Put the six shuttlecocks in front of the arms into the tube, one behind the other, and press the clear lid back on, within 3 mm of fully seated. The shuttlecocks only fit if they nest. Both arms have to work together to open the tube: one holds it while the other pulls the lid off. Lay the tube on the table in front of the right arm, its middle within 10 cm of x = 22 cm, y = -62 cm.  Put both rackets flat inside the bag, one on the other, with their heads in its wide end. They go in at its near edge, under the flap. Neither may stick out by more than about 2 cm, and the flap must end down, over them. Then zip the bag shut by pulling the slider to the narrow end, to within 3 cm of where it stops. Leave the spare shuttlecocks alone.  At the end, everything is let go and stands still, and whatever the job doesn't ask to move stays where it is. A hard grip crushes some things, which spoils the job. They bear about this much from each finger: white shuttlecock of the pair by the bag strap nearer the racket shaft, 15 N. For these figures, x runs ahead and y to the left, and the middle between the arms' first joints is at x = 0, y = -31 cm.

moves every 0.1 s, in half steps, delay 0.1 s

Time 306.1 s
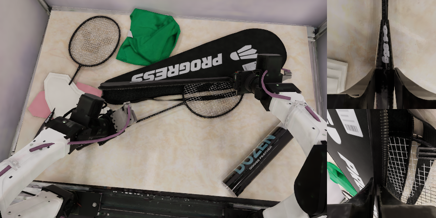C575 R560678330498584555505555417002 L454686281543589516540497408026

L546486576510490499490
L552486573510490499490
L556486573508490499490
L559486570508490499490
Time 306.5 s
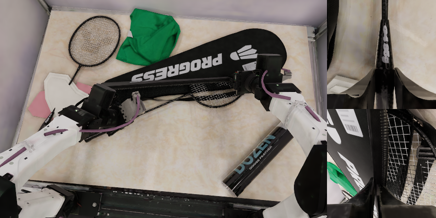C575 R560678330498584555505555417002 L460686289542589517542498409026

L559488568508488499490
L563488562508488499490
L564488556508488499490
L566488552508488499490
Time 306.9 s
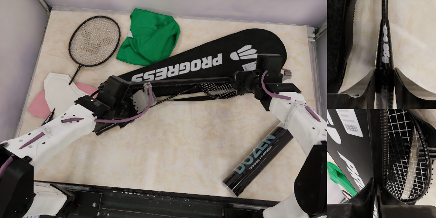C575 R560678330498584555505555417002 L469687295542589518544498410026

L567488549508488499490
L567490548508488499490
L567490546508488499490
L565490542508490499490
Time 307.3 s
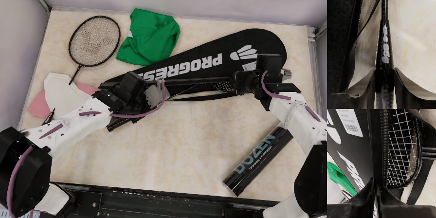C575 R560678330498584555505555417002 L479687299541589520547498412026

L560490540508490499490
L556492537508490499490
L548492533506490499490
L539492530506492499490
